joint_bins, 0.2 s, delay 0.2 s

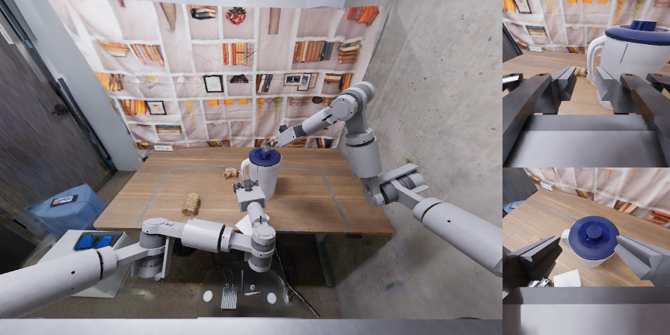R joints 163 -79 -102 -89 30 107 16, 713 -91 367, 61 36 -70, 50 -87 -2, 74. L joints 33 110 -11 -67 16 109 -101, 646 30 233, 92 18 -35, 20 -98 2, 29. Torso joints 29. Base. Camera 102 1 755, 77 0 -63, 0 -100 0

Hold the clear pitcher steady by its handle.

128 128 128 128 128 128 128 255 128 128 128 128 128 128 128 107 128 129 128 128
